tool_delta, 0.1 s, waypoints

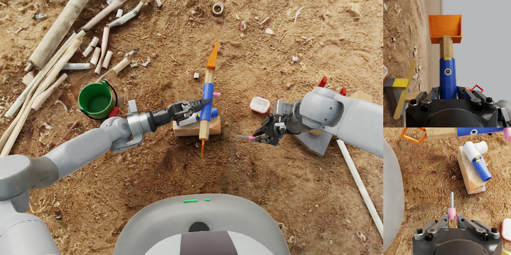R 198 1013 235, -37 93 -3, 16 9 98, 14. L 48 964 336, 95 0 32, 0 -100 0, 32. Camera 1255, 0 97 26, 100 0 0

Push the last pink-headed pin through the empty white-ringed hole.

R549534478495502494486 L499500500500500500468
